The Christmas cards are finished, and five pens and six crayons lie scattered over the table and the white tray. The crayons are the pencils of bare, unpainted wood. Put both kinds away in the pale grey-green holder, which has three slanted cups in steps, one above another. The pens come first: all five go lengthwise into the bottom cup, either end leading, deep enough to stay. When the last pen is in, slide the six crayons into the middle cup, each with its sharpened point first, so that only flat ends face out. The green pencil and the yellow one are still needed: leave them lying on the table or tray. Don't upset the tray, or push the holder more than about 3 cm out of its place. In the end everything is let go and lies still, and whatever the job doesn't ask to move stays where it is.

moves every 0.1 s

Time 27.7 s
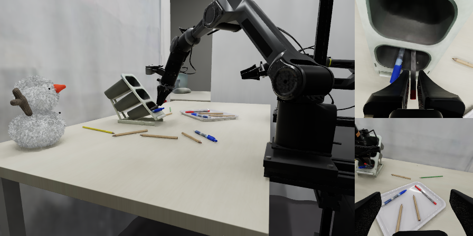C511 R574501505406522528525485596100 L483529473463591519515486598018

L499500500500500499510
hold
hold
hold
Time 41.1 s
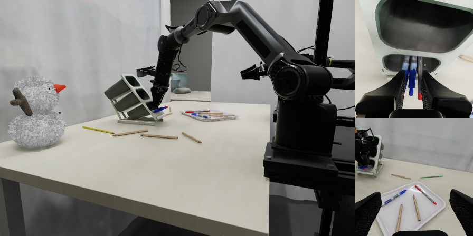C511 R574501505406522528525485596100 L480530469477595520518484597024

hold
hold
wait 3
L505491502500502502500
L511482504500504504500
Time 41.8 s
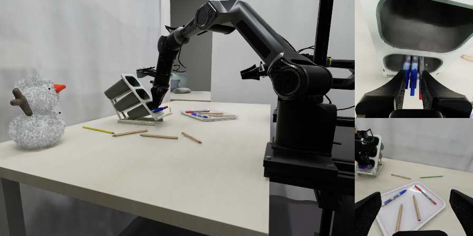C511 R574501505406522528525485596100 L480530469477595520519485597024

L521476511500509509500
L528471520501514513500
L521478518501511511500
L522484519501512512507
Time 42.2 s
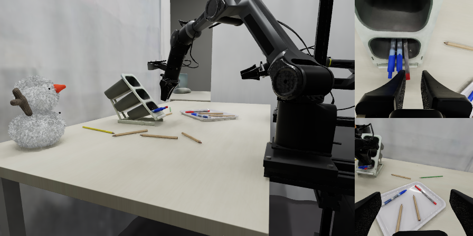C511 R574501505406522528525485596100 L489524474471593524532486594025

L526488520500514513507
L519491516500511511500
L525494519501511511500
L529497520501511512500
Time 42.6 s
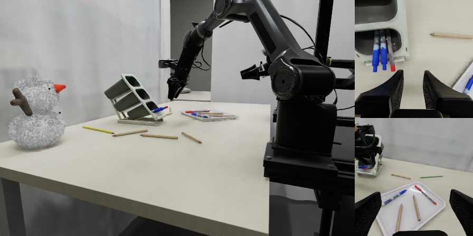C511 R574501505406522528525485596100 L497524478465589528545491589030

L529499519501511512500
L533501520501512512500
L535502521502512511500
L533503519502511511500
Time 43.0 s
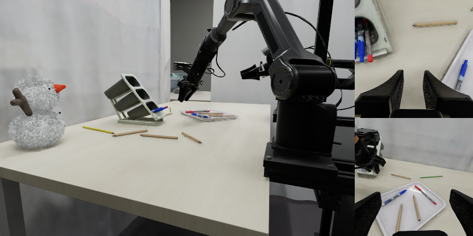C511 R574501505406522528525485596100 L508527484459585533558497581030

L535503520502512511500
L536503521502514512500
L529502518502512510500
L528503518502512510500
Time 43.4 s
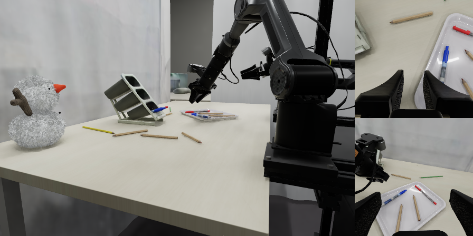C511 R574501505406522528525485596100 L519528489455580541570502572030

L526504516502511510500
L524506514501510509500
L520506511501508507500
L516506509501507505500
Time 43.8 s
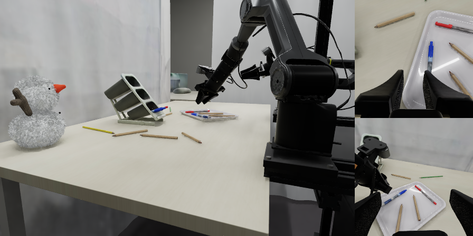C511 R574501505406522528525485596100 L526530493454575547576507564030

L513507508501506504500
L511507507501505504500
L510507506500504504500
L509506505500504503500
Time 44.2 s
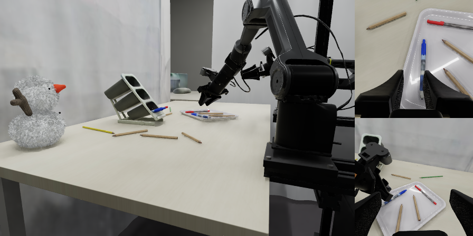C511 R574501505406522528525485596100 L530532495454574550580509560030

L509505504500503503500
L509505504501503503500
L508505504501503503500
L506504504501503502500
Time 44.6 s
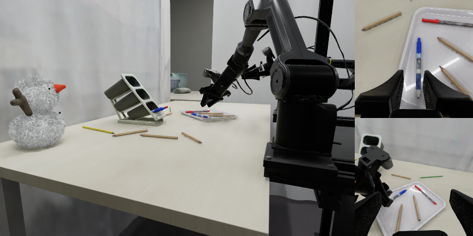C511 R574501505406522528525485596100 L532533495454572552581511557030

L504502503
L502501502
L502501501
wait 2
L502501501
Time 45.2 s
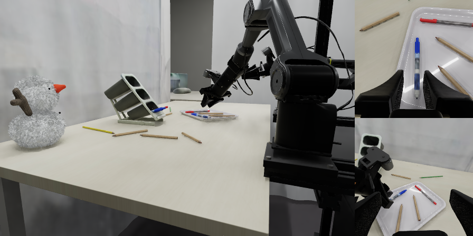C511 R574501505406522528525485596100 L532533496454572552582511556030

hold
hold
hold
hold
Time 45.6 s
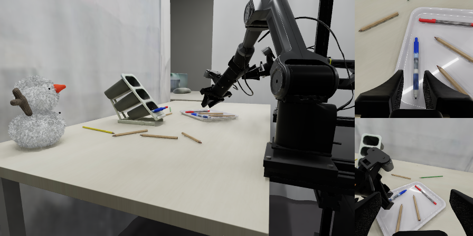C511 R574501505406522528525485596100 L533533496454572553582511556030

hold
hold
L500509500
L500519500
L501527500
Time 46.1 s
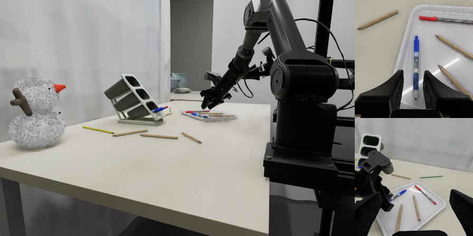C511 R574501505406522528525485596100 L533537496454571552582511557030

L502531500
L502526500
L501521500
L501514501
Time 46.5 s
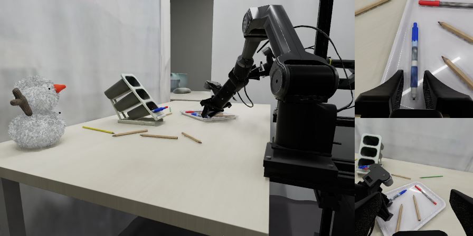C511 R574501505406522528525485596100 L533546496454572552582512556030

L500510501
L500505501500500500494
L501504500500500500494
L500504499499500500488
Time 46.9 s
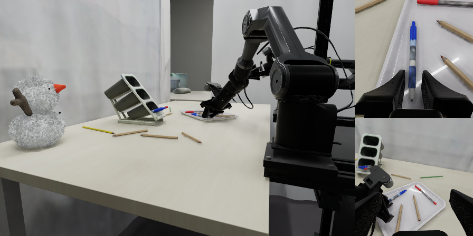C511 R574501505406522528525485596100 L533546496454571553582511556023

L500504499499500500488
L500504499499500500488
L499503499499500500491
L499503499499500500493
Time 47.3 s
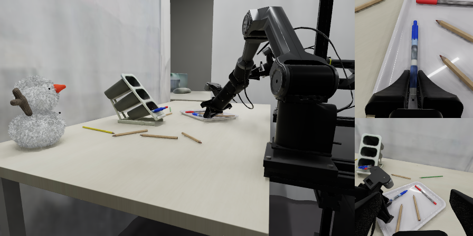C511 R574501505406522528525485596100 L534547496454571553582511556011

L499503499499500500494
L499503499499500500495
L499503499499500500495
L498493499499499500504
L498483498
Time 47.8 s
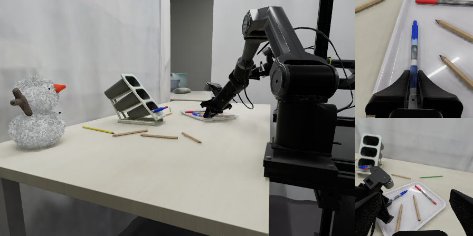C511 R574501505406522528525485596100 L534546496455571553583512555011

L491470489499493497500
L484458480500486495500
L477454471499481493500
L472457465499479492500
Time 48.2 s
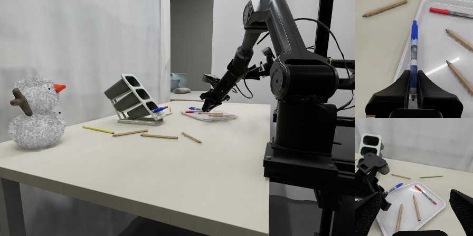C511 R574501505406522528525485596100 L530537491453575546575507565011

L470461461498479491500
L470462460498480490500
L469461459498481490500
L468460458498481489500
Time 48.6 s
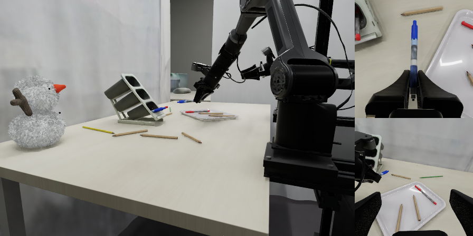C511 R574501505406522528525485596100 L520526480452581534560502580011

L470466459498482489500
L473472461498484489500
L479477469499488491500
L484482473499490492500
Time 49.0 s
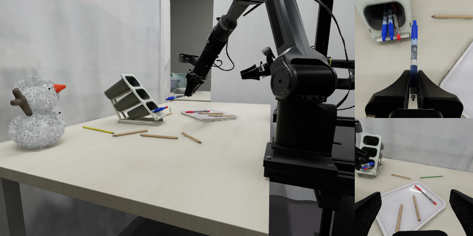C511 R574501505406522528525485596100 L510519468457587523545499589011

L487486476499491492500
L490489478499491492500
L492490482499493494500
L493491486500494495500
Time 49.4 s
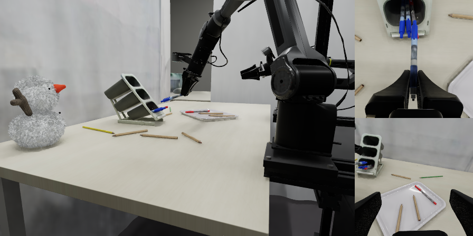C511 R574501505406522528525485596100 L507519462462591516537499593011

L493492489500495496500
L493492491500496496500
L493493492500496496500
L494494492500497496500
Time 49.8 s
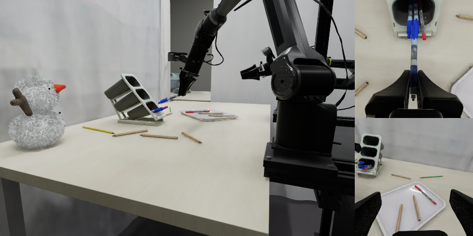C511 R574501505406522528525485596100 L505519460465593514533498594011

L494495492500497496500
L495496494500497497500
L497495496
L499495498
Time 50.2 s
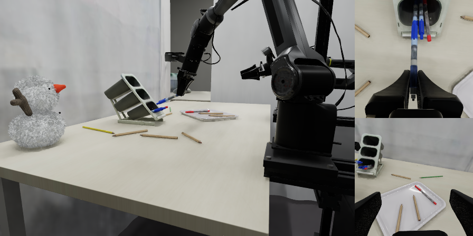C511 R574501505406522528525485596100 L503519458467594513531497595011

L500496498
L499496499
L499496498
L499496498
L499496498
L500496498
L500496498
L500496498
L500496498
L500496498
L499496499
L499496499
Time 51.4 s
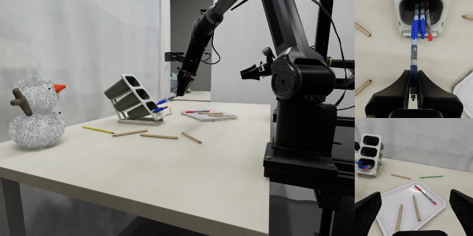C511 R574501505406522528525485596100 L503519458468594512530498595011

L499496500
L499496501
L500496501
L492501502
L483507502
L472513506
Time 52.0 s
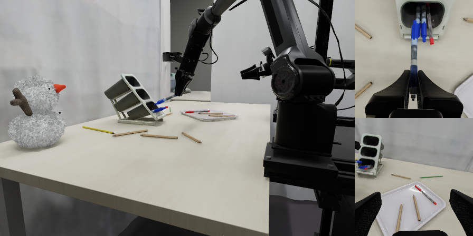C511 R574501505406522528525485596100 L500520458468594512530498595011

L466518508
L475513509
L477511509
L478509510
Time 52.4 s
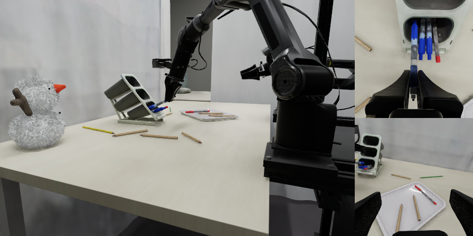C511 R574501505406522528525485596100 L491525459468594510529499596011

L478509511
L480509509
L483507508
L487505507
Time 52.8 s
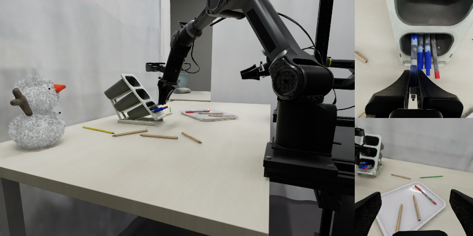C511 R574501505406522528525485596100 L485528462468594511530498595011

L489504505
L491503504
L491503503
L491504503
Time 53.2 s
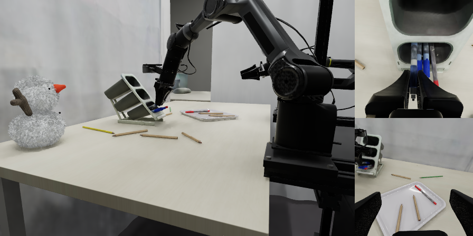C511 R574501505406522528525485596100 L482529463468594512530498595011

L491504503
L494503502
L497501501500500501514
L499500500500500501514
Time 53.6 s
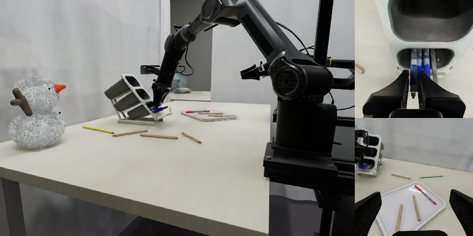C511 R574501505406522528525485596100 L481530464468594512530498595018

L500500501500500501510
hold
hold
hold
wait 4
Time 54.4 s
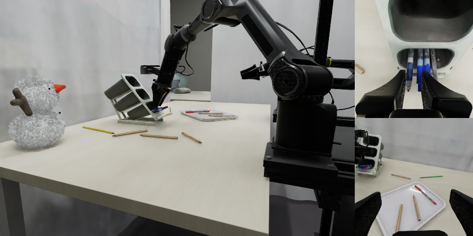C511 R574501505406522528525485596100 L481530464468594512530498595024

hold
R496498502501500497494 L500493494500499500500
R492497503501500494494 L501485488500498500500
R482493507503500491488 L494480477501495500500
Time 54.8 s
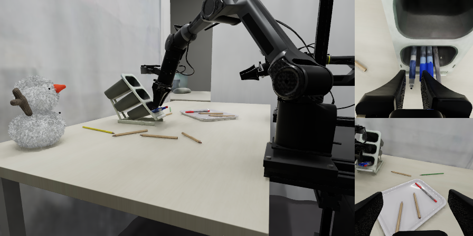C511 R573502505408527527524484596093 L481529462468594511529499596024

R474489510506499489488 L487477469501492500500
R471488511508499490488 L482479466501491500500
R467493513509497491488 L481481464501490500500
R463501515510497490488 L482482462501491501500
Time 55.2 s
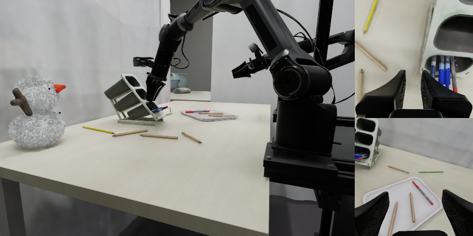C511 R564500509412538528519476595075 L476523451467594509520498598024

R463504515509496491488 L484483464501491501500
R465510518508494491488 L483482464502492501500
R469511519507496493488 L482481465502492502500
R477511515503494495488 L487485477502495502500
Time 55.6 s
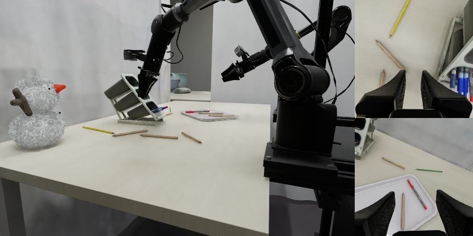C511 R554504515416546529513465593057 L470518439466594506511498599024

R478512513501492495488 L488485479502495502500
R477519515498489494488 L487484475502494502500
R475525518497487492488 L484482468502493502500
R476525518497487493488 L482481465503492502500
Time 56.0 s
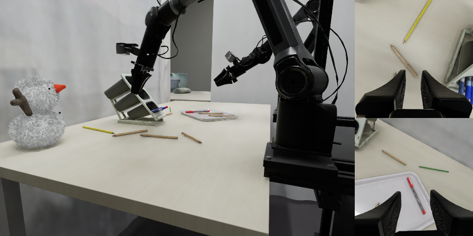C511 R548511522418553520500465594040 L466515431465593504503497600024

R478525521496486494488 L482482465502493502500
R478524524495485495488 L484483467502493502500
R482521521495486496489 L487485473502494501500
R486523521495486497494 L492489484502497501500
